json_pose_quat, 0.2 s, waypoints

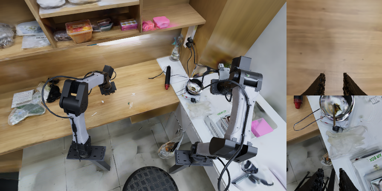R 271 -355 322, 46 1 -89, -2 -100 -3, 20. L 404 232 45, 21 -3 -98, 38 -92 12, 23. Camera -176 -2 917, 55 0 -84, 4 -100 3
{"right": {"position": [0.271, -0.355, 0.322], "rotation": [0.010, -0.971, 0.013, -0.239], "gripper": 0.020}, "left": {"position": [0.404, 0.232, 0.045], "rotation": [0.039, 0.974, 0.199, 0.102], "gripper": 0.023}}

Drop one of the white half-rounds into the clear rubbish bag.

{"right": {"position": [0.270, -0.355, 0.321], "rotation": [0.010, -0.971, 0.013, -0.240]}, "left": {"position": [0.365, 0.279, 0.041], "rotation": [0.016, 0.949, 0.313, 0.036], "gripper": 0.024}}
